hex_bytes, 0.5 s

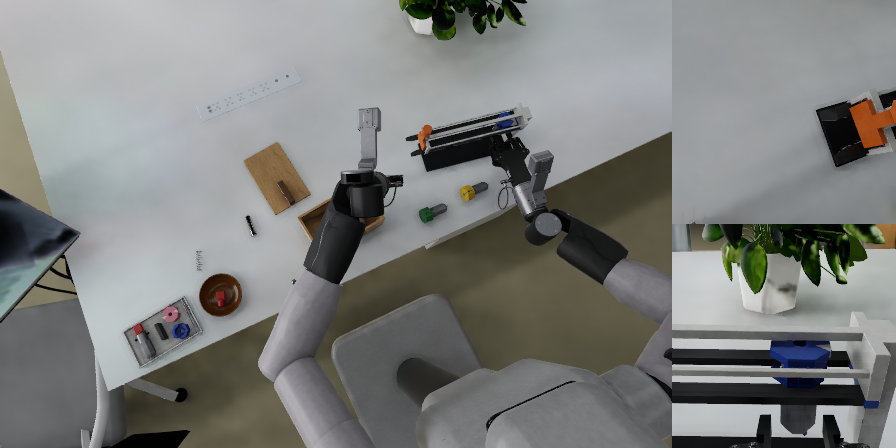R 427 1033 455, -25 15 96, 97 0 25, 33. L 121 965 322, 29 88 37, 95 -30 -4, 37. Camera 1120, 0 98 22, 100 0 0

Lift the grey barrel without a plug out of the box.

7DC7FB6EE8008008008685B459D8699AA7113F27C8
